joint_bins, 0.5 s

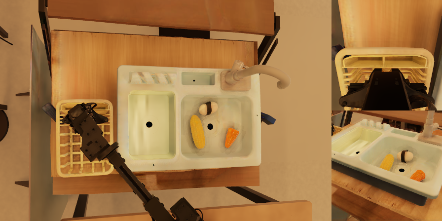R joints 41 41 -33 -1 81 38, 344 293 55, 1 0 -100, 5 -100 0, 18. Camera 342 260 796, 4 -22 -97, 2 -98 22

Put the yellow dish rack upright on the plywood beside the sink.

128 131 132 128 121 128 0
